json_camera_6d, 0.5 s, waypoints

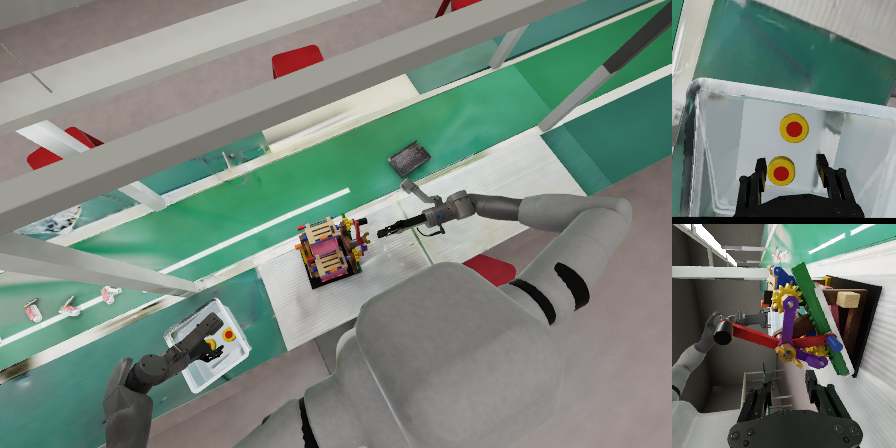R 139 29 898, -94 34 5, 12 18 98, 36. L -362 343 862, 17 8 98, 76 63 -18, 57. Camera 1014, 0 -29 -96
{"right": {"position": [0.139, 0.029, 0.898], "rotation": [-0.319, -0.924, 0.212, 0.116, 0.184, 0.976], "gripper": 0.036}, "left": {"position": [-0.362, 0.343, 0.862], "rotation": [0.631, -0.774, -0.042, 0.757, 0.627, -0.182], "gripper": 0.057}}

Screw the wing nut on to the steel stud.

{"right": {"position": [0.140, 0.031, 0.895], "rotation": [-0.342, -0.863, -0.372, 0.005, -0.398, 0.918], "gripper": 0.035}, "left": {"position": [-0.361, 0.343, 0.862], "rotation": [0.631, -0.775, -0.043, 0.758, 0.627, -0.182], "gripper": 0.057}}
